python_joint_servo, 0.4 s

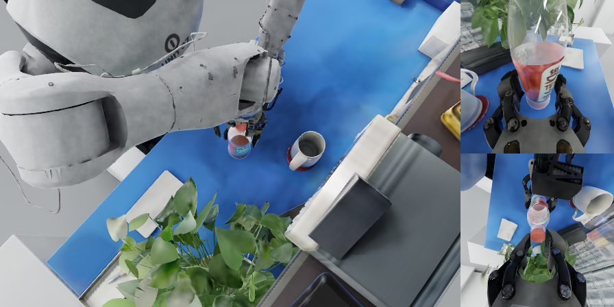R joints -125 93 144 -106 16 -34 45, 277 28 238, -1 0 -100, 85 53 -1, 26. L joints 42 -38 16 -102 48 9 37, 277 29 90, 42 -90 -9, -91 -42 0, 65. Camera 432 -190 1050, -15 18 -97, 76 65 0
right.servo_j([-2.181, 1.621, 2.516, -1.853, 0.286, -0.602, 0.793])
right.gripper.move(0.026)
left.servo_j([0.740, -0.664, 0.277, -1.785, 0.843, 0.156, 0.647])
left.gripper.move(0.065)

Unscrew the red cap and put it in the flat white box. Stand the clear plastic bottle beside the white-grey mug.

right.servo_j([-2.118, 1.596, 2.545, -1.838, 0.355, -0.662, 0.835])
right.gripper.move(0.000)
left.servo_j([0.740, -0.664, 0.277, -1.785, 0.843, 0.157, 0.647])
left.gripper.move(0.025)
